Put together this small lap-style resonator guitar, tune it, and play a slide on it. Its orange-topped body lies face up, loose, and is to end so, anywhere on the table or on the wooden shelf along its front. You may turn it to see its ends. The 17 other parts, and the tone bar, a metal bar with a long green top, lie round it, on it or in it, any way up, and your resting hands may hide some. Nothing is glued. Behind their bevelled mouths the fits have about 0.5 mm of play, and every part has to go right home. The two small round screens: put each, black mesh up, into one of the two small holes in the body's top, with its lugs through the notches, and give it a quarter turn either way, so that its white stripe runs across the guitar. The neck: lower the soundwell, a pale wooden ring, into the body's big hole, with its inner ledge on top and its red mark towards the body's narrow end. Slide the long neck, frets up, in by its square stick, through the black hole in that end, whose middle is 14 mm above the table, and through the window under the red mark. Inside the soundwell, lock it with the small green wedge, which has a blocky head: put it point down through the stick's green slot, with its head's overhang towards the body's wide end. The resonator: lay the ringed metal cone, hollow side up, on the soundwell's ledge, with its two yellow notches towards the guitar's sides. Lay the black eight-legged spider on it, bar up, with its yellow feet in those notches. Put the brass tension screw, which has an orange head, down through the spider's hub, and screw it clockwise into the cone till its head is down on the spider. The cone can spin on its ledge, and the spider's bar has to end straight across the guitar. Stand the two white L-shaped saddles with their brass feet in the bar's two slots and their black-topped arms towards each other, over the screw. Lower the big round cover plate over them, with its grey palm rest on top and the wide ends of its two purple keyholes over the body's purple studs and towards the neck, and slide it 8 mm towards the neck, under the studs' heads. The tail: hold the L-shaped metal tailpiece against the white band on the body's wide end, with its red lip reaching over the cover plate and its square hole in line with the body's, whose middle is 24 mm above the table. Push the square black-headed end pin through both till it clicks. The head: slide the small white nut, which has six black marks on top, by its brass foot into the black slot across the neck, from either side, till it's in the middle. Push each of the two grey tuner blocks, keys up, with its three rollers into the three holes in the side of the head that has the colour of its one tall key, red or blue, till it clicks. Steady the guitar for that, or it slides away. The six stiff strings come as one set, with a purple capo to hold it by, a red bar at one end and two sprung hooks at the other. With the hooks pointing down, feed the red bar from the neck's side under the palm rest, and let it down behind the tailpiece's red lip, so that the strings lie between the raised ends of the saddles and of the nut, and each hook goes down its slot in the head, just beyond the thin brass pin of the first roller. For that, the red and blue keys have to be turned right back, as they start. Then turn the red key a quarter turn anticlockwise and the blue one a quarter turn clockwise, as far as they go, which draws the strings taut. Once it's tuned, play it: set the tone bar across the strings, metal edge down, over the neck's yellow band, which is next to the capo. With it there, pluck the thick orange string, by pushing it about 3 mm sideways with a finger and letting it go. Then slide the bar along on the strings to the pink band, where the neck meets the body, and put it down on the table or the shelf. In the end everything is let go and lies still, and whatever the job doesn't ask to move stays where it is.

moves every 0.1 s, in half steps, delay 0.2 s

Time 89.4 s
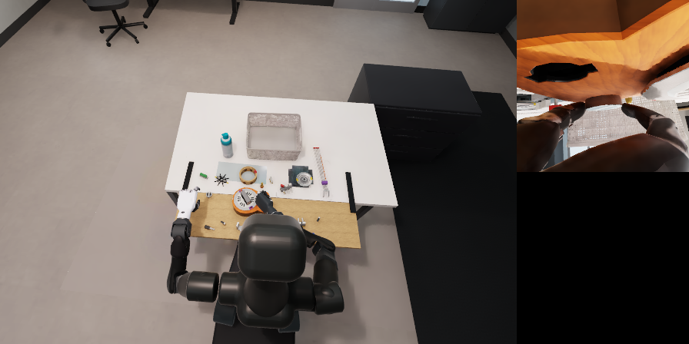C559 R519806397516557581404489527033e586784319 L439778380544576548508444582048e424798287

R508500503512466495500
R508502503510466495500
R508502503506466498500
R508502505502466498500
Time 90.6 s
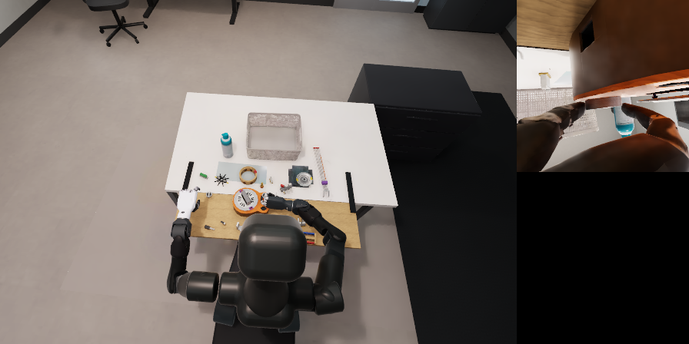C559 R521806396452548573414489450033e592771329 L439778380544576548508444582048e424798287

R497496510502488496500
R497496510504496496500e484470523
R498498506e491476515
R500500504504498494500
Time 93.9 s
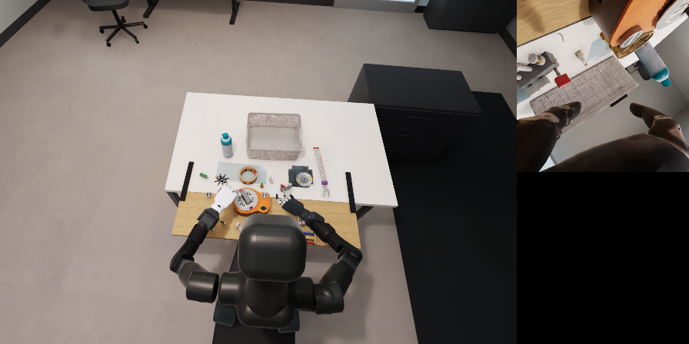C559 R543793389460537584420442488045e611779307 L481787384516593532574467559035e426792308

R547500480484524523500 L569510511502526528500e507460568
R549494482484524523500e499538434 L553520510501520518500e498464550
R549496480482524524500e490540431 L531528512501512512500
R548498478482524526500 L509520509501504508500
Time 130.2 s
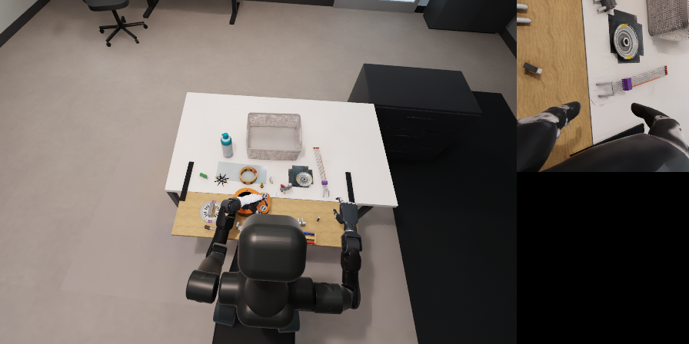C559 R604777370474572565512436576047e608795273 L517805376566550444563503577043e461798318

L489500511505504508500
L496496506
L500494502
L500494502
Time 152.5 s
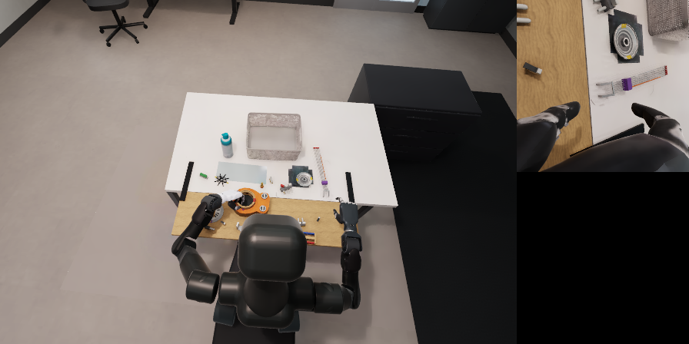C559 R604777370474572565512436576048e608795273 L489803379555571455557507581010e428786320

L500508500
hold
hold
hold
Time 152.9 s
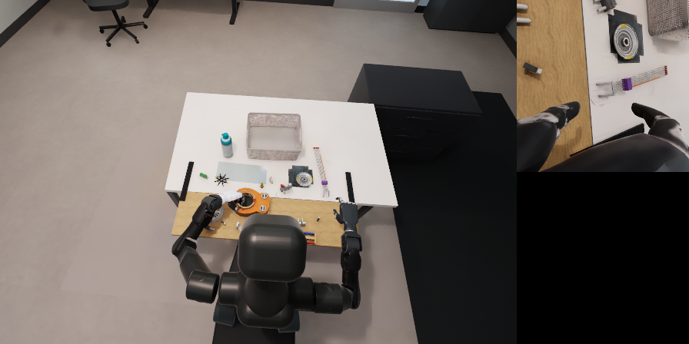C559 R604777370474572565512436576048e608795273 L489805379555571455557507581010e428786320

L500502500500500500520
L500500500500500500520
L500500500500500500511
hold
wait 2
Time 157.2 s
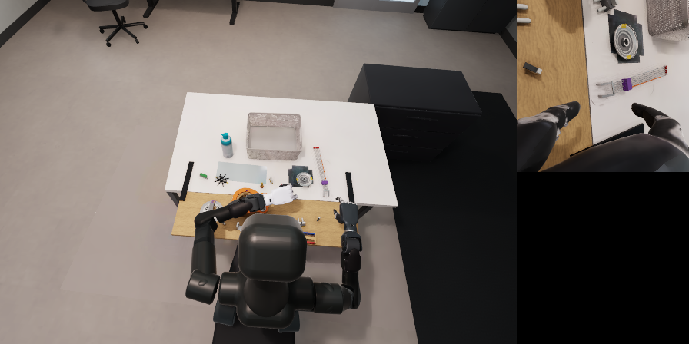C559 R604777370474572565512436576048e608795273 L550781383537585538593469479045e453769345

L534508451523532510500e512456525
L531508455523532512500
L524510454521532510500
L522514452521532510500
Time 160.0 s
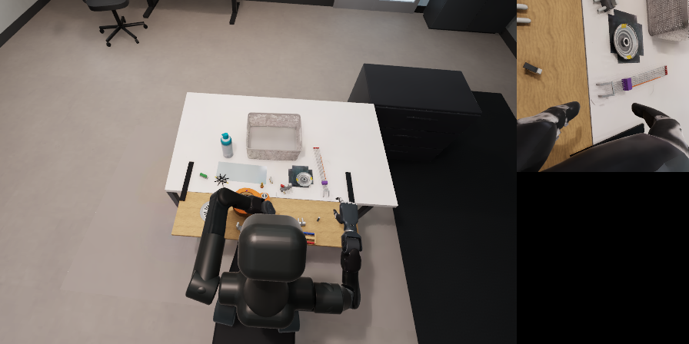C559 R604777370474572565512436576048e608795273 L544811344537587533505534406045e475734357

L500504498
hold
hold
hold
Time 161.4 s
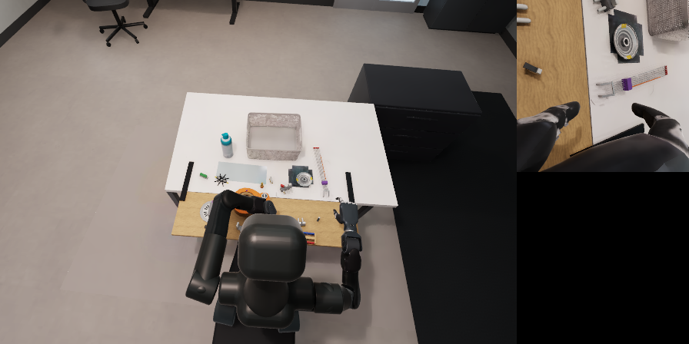C559 R604777370474572565512436576048e608795273 L545816346537587534503535407045e478737356

hold
hold
hold
L500500500500500498469
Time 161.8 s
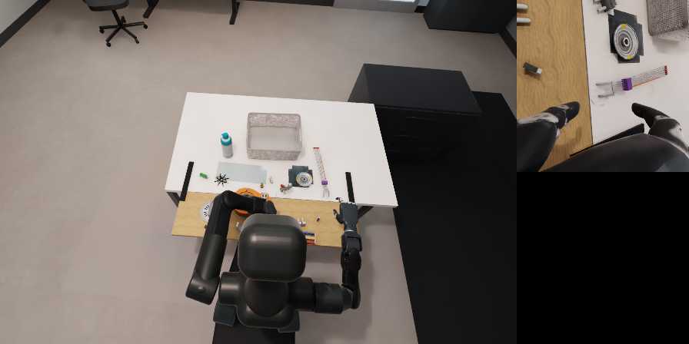C559 R604777370474572565512436576048e608795273 L545816347537587534503535407045e478738356

L500500500500500498469
L500500500500500500486
L500500500500500500486
L500500500500498500486
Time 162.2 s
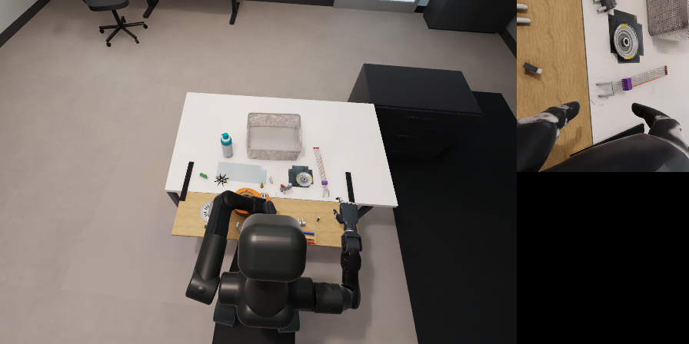C559 R604777370474572565512436576048e608795273 L545816346537586534504535407035e478737356

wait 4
L500478502
L500454504
L500462502
L504476506
L502492500
L502494498
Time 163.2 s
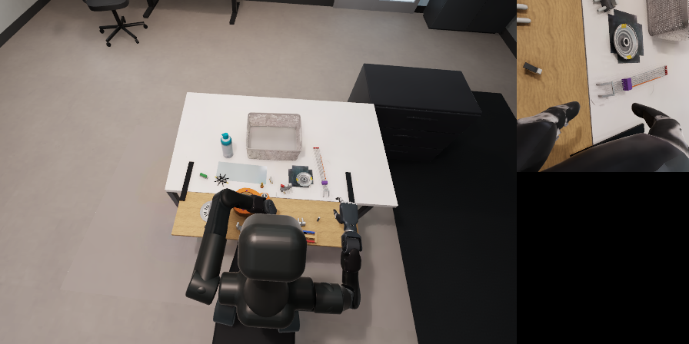C559 R604777370474572565512436576049e608795273 L545812347537586535504536407035e477734357

L502494500
L502494500
L502496500
hold
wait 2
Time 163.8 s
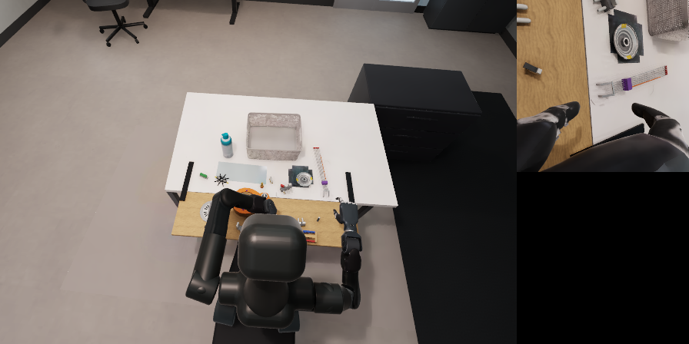C559 R604777370474572565512436576049e608795273 L545811347537586534504536407035e475734357

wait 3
R500500500498500500506 L496480502491492489490
R500500500498500500506 L492458505482486477490
R500498500500500500505 L487454511478480474490
L485460511478478474490
Re488506505 L485470509478478476490
Re486508505 L485474509476478476490
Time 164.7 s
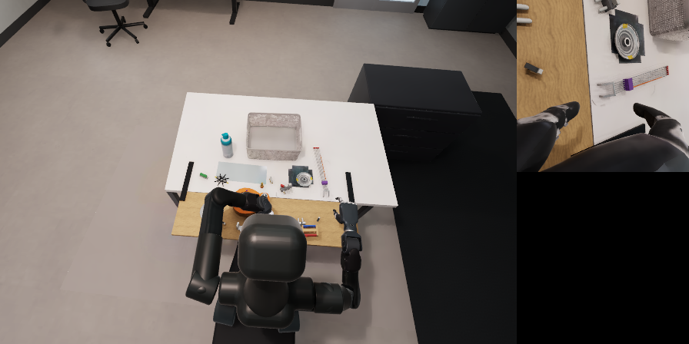C559 R604777370474572564512436576051e608795273 L544802348547584529520522404035e466735357

L487476509474476476490
L487480509474476478490
L487484507474476480490
L487486507474476480490
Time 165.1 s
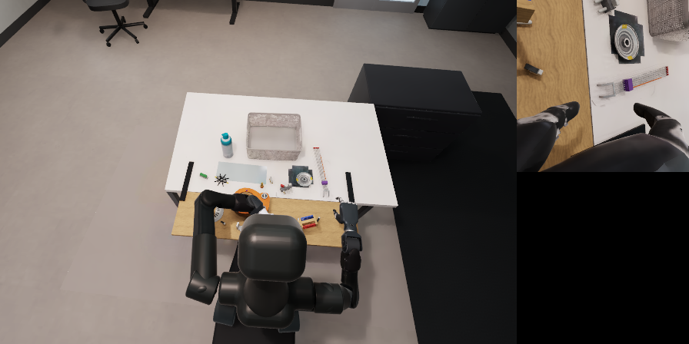C559 R604777370474572564513436576051e607796274 L542797350556580523537501407035e455741356

L487488507472476480490
L487490507472476482490
L487492507472478482490e456556473
L487492509473478484490e457558469
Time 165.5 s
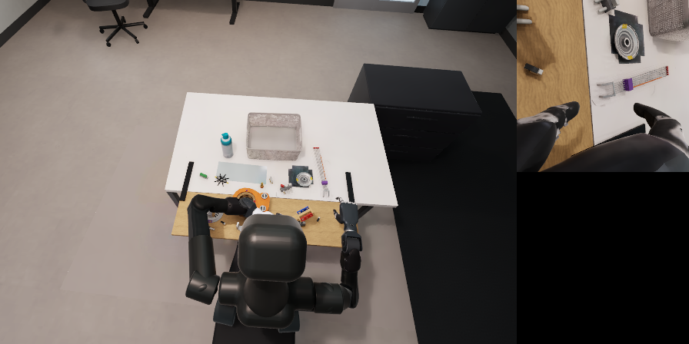C559 R604777370474572564513436576051e606796274 L540794352563576518550478416035e447748353

L487494509469476484490
L487494507469476486490
L486496505469478488490
L488492505469478486490
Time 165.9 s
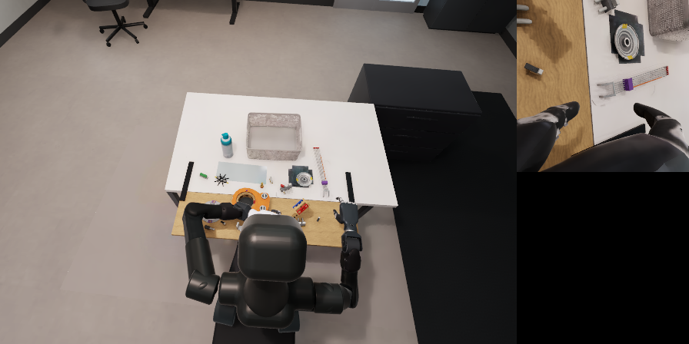C559 R604777370474572564513436576051e606796274 L538792353568572513559456432035e440757348

L489492507469478486490e471544466
L488492505467480489490e473546466
L486494505465480489490
L486494505467480489490
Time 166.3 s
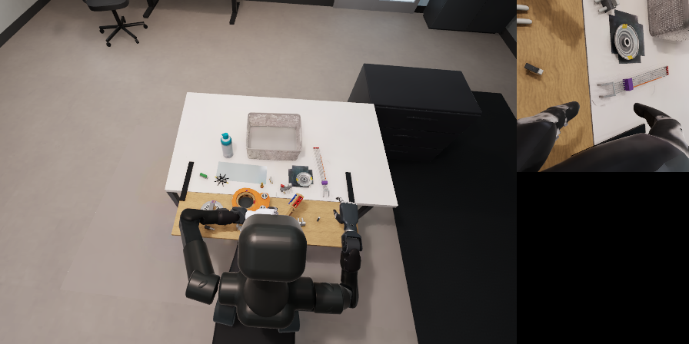C559 R604777370474572564513436576051e606796274 L536788356573568509563438453035e435763343

L488494503467482491490
L488492505467484491490
L488490505467484489490
L489490507465484491490e483534467
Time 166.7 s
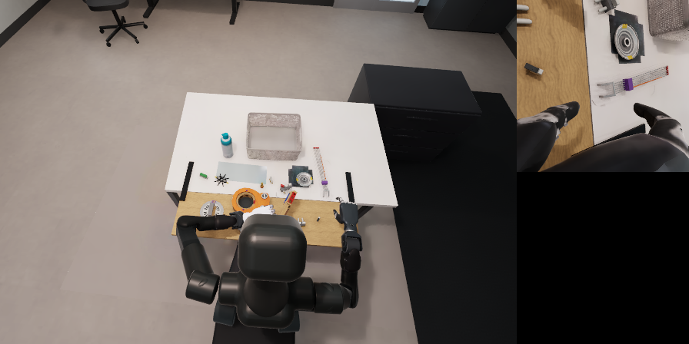C559 R604777370474572564513436576051e606796274 L534787356576565501563426479035e431769338

R474502504497494512500 L488490505465486491490e485534465
R448506506494488523500 L488490503465486489490
R434504507492484529500 L488492503465486489490
R428504508492482531500 L488490505465488491490
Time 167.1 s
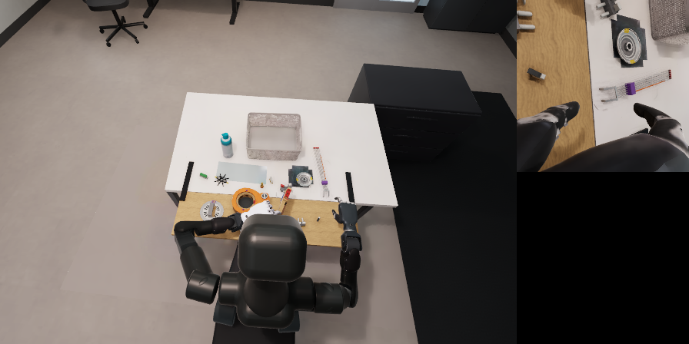C559 R600778371467572561514439578051e605797276 L532784359581559494559420505035e429773333

R428504508492482531500e460516531 L489488507465490491490
R430508508490482531500e454516532 L489486507467490489490e494526472
R431506510491484533500 L489486507465490489490e495530468
R428506508493482533500 L489486507463490487490
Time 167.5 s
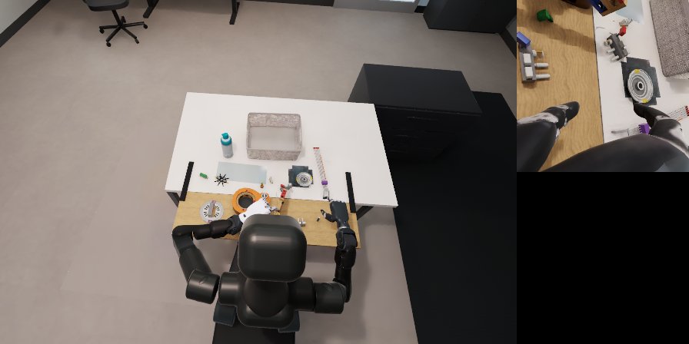C559 R586779371445566551515448584051e599799280 L530782361585551487553421530035e427777329

R428506508493482533500 L489488507465490487490
R428510508488482531500 L491488507465492487490
R426508508488480531500 L491486507467494487490
R426506508490480531500e448510524 L491486507467494487490
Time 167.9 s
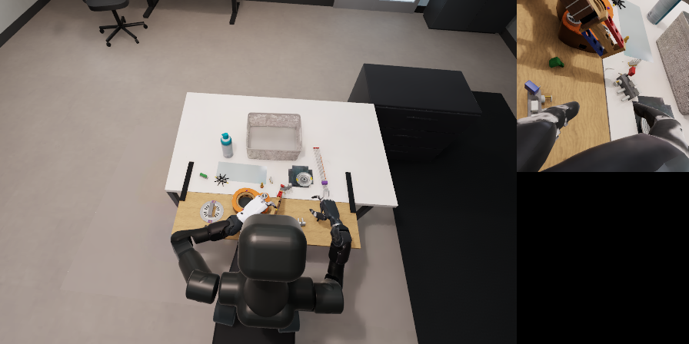C559 R573781373426555539515457589051e591801285 L527780363590539481543428555035e426780325

R426508506490482531500e446510522 L489488507467496485490e504524476
R422506506491480533500 L489488507467496485490e506526475
R424508506490480531500 L489490511467494483490
R424508506490480531500 L489494509467496483490
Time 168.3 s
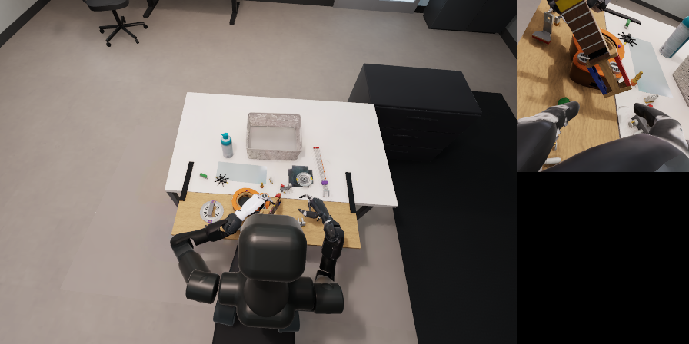C559 R559783374412540525511466593051e583802289 L525776365594524476534440573035e426783322

R424506506490480531500 L489496509466498481490
R428508506490480529500 L491498509470498480490
R452504504493488519500 L494502506483498489490
R460504503493490515500 L494506504485498489490
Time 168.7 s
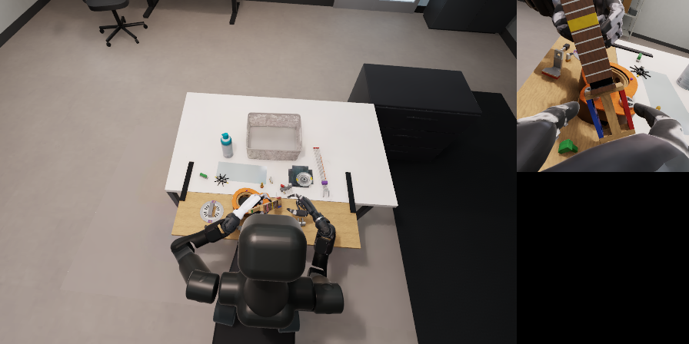C559 R545784375403522510504474596051e576803292 L522776368597506475525456586035e427786319

R460502503495490514500 L494508504483498487490
R460502503495490514500 L494510504483498487490e496500498
R464500501497492512500 L496510502487500489490e494494502
R472502500496496506500 L496514502489500493490
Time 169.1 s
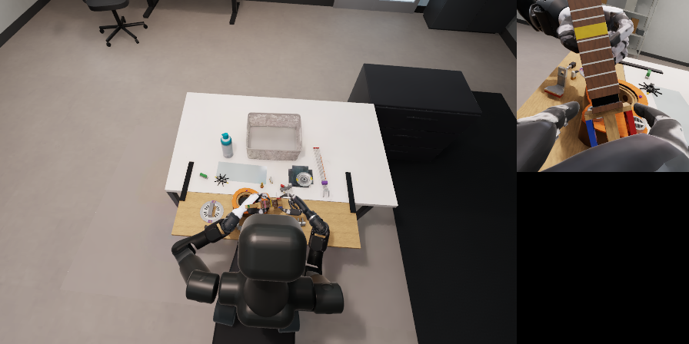C559 R538785376401513503500478598051e571803293 L521776369597494477520465591035e427787317

R478502498 L494510506491500493490
R482500497 L496512504491500493490
R484502497 L496514502491498493490
R484504497498500502500 L496514500491500493490
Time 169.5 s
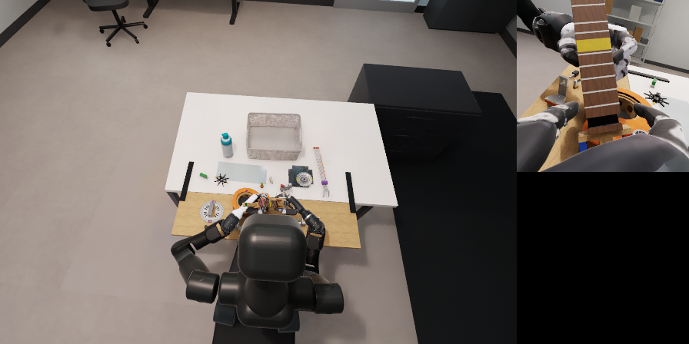C559 R534786376401511501499479598051e568803294 L520778371597488478518470594035e427788317

R484504497 L498514500491500493490e498500498
R488504497 L498510500496500494490e496496502
R494504498 L502506498
hold
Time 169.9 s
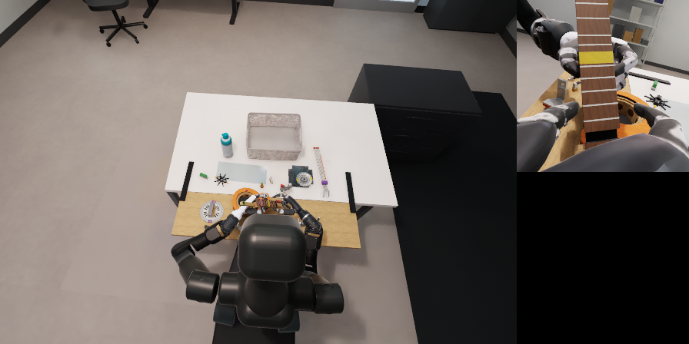C559 R531785375400510500498478598051e567803294 L520781370596482479516474595035e427788316

hold
hold
hold
hold
hold
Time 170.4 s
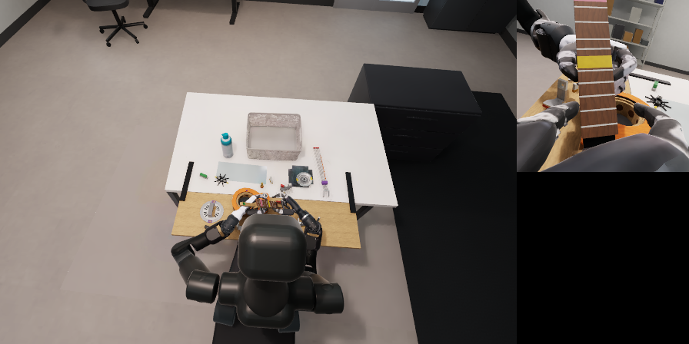C559 R531786375400510501499479598051e566803293 L520781371596482478516474595035e427788316

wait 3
R496504494
R489506491
R487506489
R491504491
R492502495
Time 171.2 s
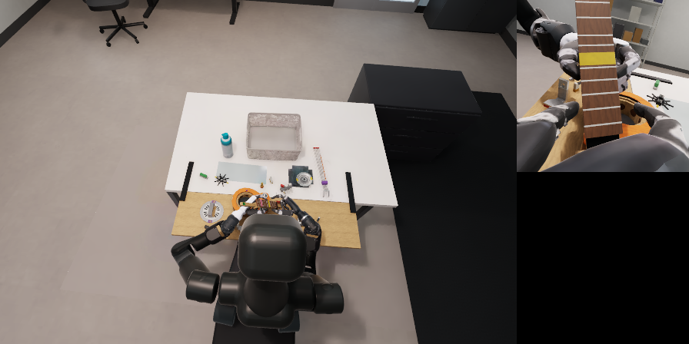C559 R529787374400510501499480598051e565804292 L520781370596482478516474595035e427788316

R488502497
R488500497
R490498497e508502495
R492498499e512502497
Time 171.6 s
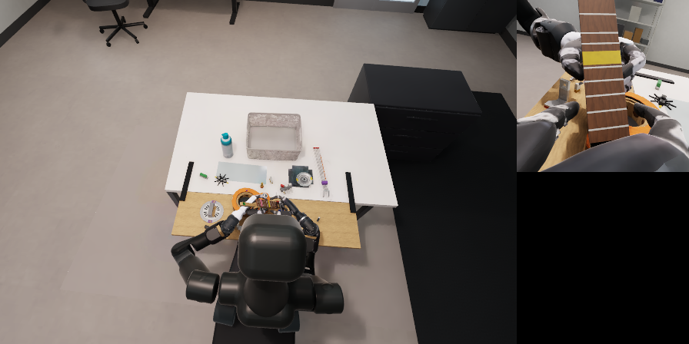C559 R527788374400510501499480598051e564804291 L520781370596482478516474595035e427788316

R496500496
hold
hold
hold
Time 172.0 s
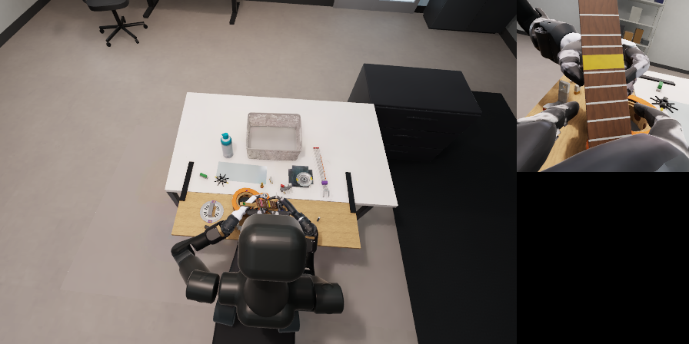C559 R526788373400510501499479598051e564804291 L520781370596482478516474595035e427788316

hold
hold
R502500500500500502463
R500500500500500502463
R500500500500500500487
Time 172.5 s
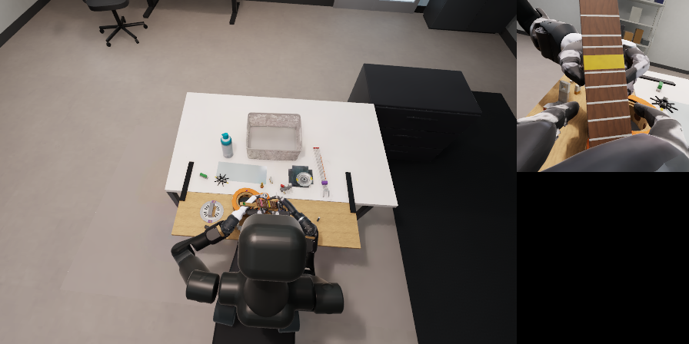C559 R526787373400509501499479598033e565804291 L520781370596482478516474595035e427788316

R500500500500500500490
R500500500500500500490
R500500500500500500490
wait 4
L500500500500500500521
L500500500500500500521
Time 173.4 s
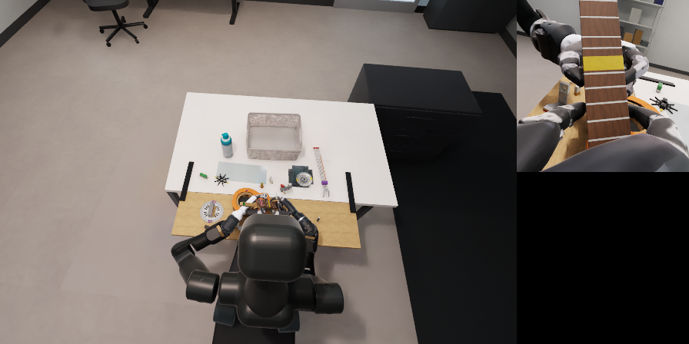C559 R526787373400509501499479598032e565804290 L520781370596482478517474595035e427788316

L500500500500500500512
hold
hold
hold
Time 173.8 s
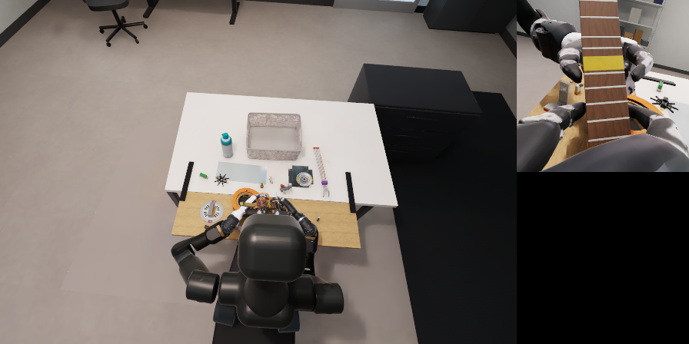C559 R526788373400509501499480598032e565804290 L520781371596481478516474595046e426788316

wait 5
L486502503
L476504506
L474506506
L482504505
L484504503
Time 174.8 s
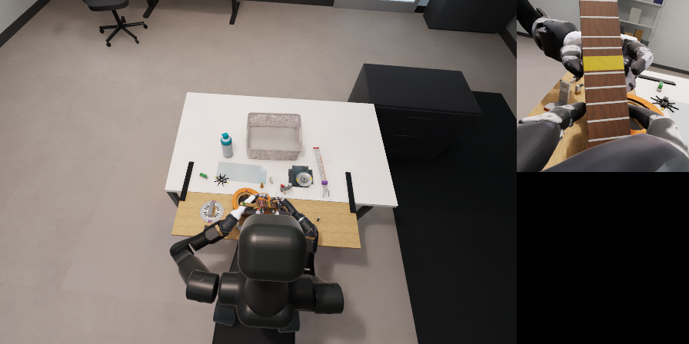C559 R526788373400509501499480598032e565804290 L517780371596481478517472595046e425787316

L484504503
L482506505
L482506505
L482506505
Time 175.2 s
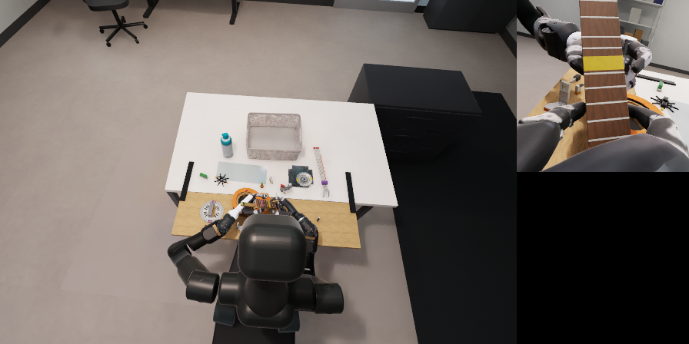C559 R526788373400509501499480598032e565804290 L515781372596481478517473595046e423786315

L486504503
L492502503
hold
hold
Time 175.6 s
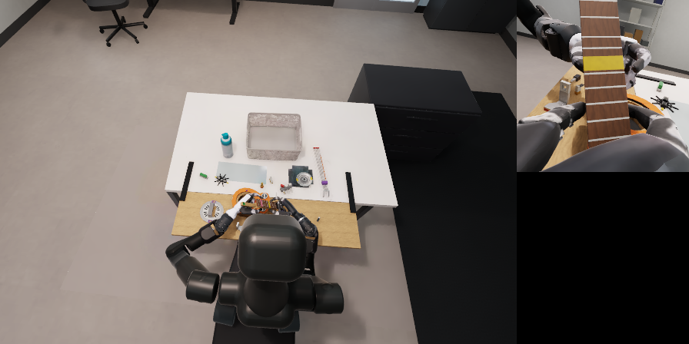C559 R526788373400509501499480598032e565804290 L512781372596482478517473595046e421786314

hold
R528500502499502492490 L477502508507502507460
R556500502499506484490 L453504516513504513460
R577502506498512476490 L438512527518502521485
R581504508498512472490 L436516529518502525500
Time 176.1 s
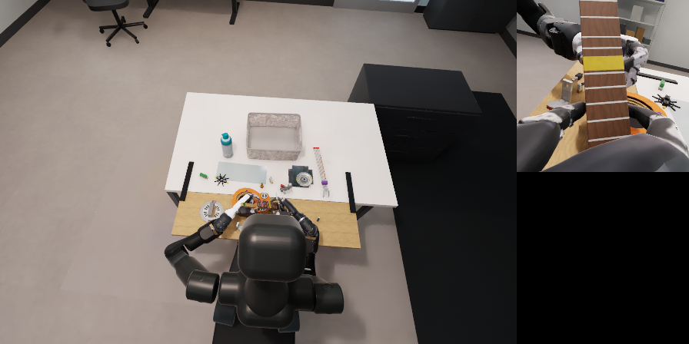C559 R530788372401513501499481598032e568804290 L508782373596485475520471594007e419783314

R567502505498510476490 L446514524514502521500
R567506507498512474490 L446520526510500523500
R571512506498512472490 L442526527508498527500e476476498
R557508506498508478490 L454520522506498522500e484484497
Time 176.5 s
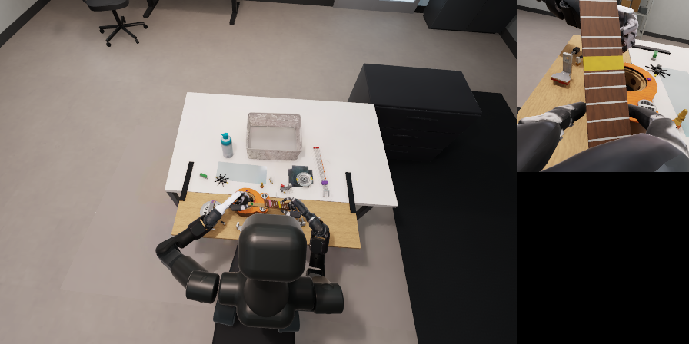C559 R543790373405531509504484599032e577803291 L497786377596502473526465590007e412778314

R557510506498510476490e527492506 L454522524502494522500
R563514507498512472490e527492506 L448532528496494530500
R547508506498508480490 L458524523496494524500
R551510506498508478490 L456520526494492521500
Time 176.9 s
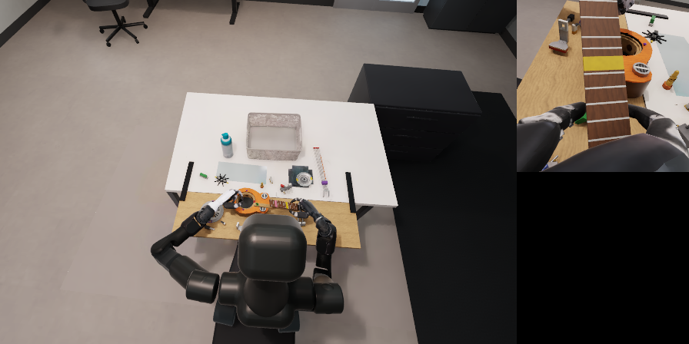C559 R555794374413548514508485599032e584802291 L488791381595519475530470590007e409773314

R563516507498512472490 L452530524488492525500
R549510506498510478490 L463524519489494519500
R549512506496510478490 L462518521487492515500
R559520505496512470490 L458526523479490518500
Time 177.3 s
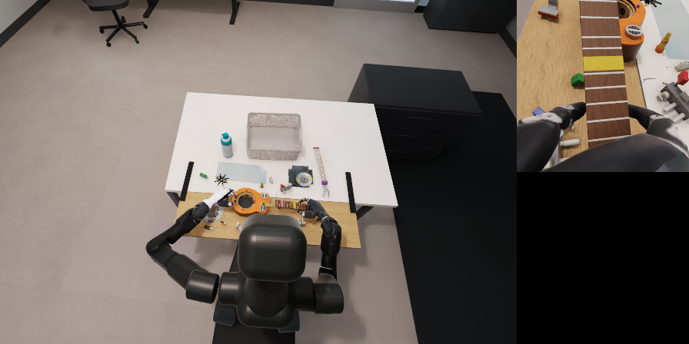C559 R566796375424561519513485598032e589800291 L480796386592532478529479593007e406768316

R544512504498508480490e508496503 L469522518485492515500
R544514504498508478490e500498504 L474520520485490511500
R551524508496512474490 L473526518477490510500
R533518507497508482490 L479522516483494509500
